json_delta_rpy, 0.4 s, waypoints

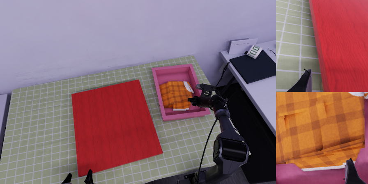R 396 -423 111, 50 3 -87, -32 -92 -22, 29. L 167 256 118, 89 -23 -40, -11 -95 29, 100. Camera 10 16 1015, 50 -13 -86, -24 -97 0

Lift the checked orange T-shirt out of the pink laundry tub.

{"right": {"position": {"x": 1.0, "y": -4.4, "z": -2.0}, "rotation": {"roll": 0.2, "pitch": 0.9, "yaw": 0.0}, "grip": 0.28}}
